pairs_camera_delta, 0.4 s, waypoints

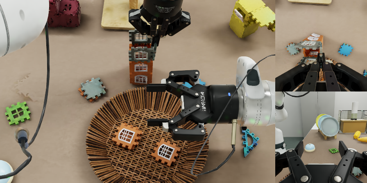R 22 26 774, -100 1 0, -1 -86 51, 72. L 39 -114 899, -9 50 86, 100 3 8, 6. Camera 867, 0 -51 -86

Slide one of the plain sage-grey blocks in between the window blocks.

R: position x=+0 y=+0 z=+0 rotation rx=+0.1 ry=+0.0 rz=-0.1 grip=+1 | L: position x=-4 y=+0 z=+0 rotation rx=+0.1 ry=+2.0 rz=-1.2 grip=-6
